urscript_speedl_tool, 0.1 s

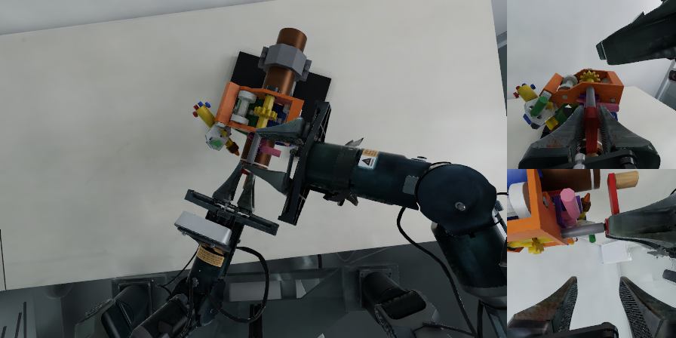R 5 369 32, -85 47 22, -32 -14 -94, 50. L -18 437 4, 34 9 93, 93 -18 -32, 19. Camera 696, -1 100 2, 100 1 0

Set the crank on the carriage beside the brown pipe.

speedl(in_tool([0.000, 0.000, 0.000, 0.00, 0.00, 0.00]), a=5) # right
rq_move(127) # right
speedl(in_tool([0.005, 0.006, 0.019, 0.00, 0.00, 0.00]), a=5) # left
rq_move(218) # left
